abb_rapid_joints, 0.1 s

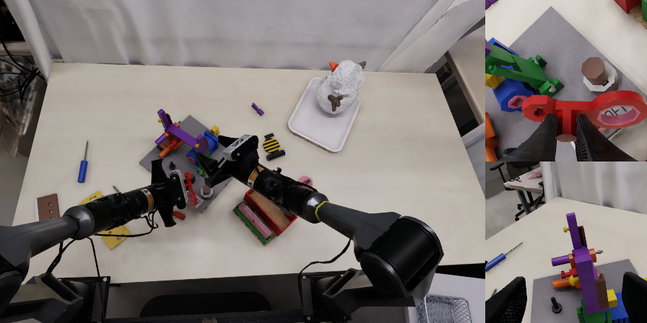R joints 37 95 -38 -19 -35 23, 326 -2 200, 62 71 -32, 70 -69 -17, 70. L joints -37 89 -27 38 -15 9, 264 72 101, 49 -52 -70, -87 -22 -45, 14. Camera -3 0 859, 41 -11 -91, -2 -99 11
T_ROB_R: MoveAbsJ [37.1,95.0,-37.9,-19.4,-35.1,23.0], vmax, fine, tool0;
T_ROB_R: g_MoveTo 70.1;
T_ROB_L: MoveAbsJ [-37.2,89.0,-27.1,37.6,-15.1,8.9], vmax, fine, tool0;
T_ROB_L: g_MoveTo 13.5;

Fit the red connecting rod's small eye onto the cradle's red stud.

T_ROB_R: MoveAbsJ [37.9,95.5,-37.9,-19.1,-36.3,22.4], vmax, fine, tool0;
T_ROB_R: g_MoveTo 70.6;
T_ROB_L: MoveAbsJ [-31.4,88.3,-24.7,36.4,-25.8,2.5], vmax, fine, tool0;
T_ROB_L: g_MoveTo 0.0;
